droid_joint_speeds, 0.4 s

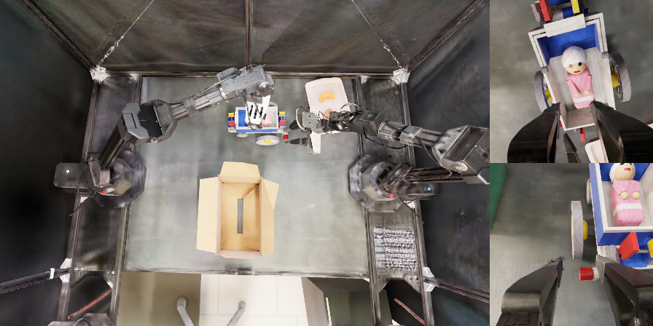R joints -42 -10 55 85 33 -115, 145 -138 95, -3 76 -65, 100 4 0, 30. L joints 23 41 -48 0 97 -149, 197 -35 151, -1 0 -100, 98 -18 -1, 29. Camera -144 -1 987, 21 1 -98, 2 -100 -1

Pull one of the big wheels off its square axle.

[0.00, 0.01, 0.00, 0.00, 0.00, 0.01, 0.54, -0.04, -0.04, 0.06, 0.01, -0.02, -0.28, 0.62]
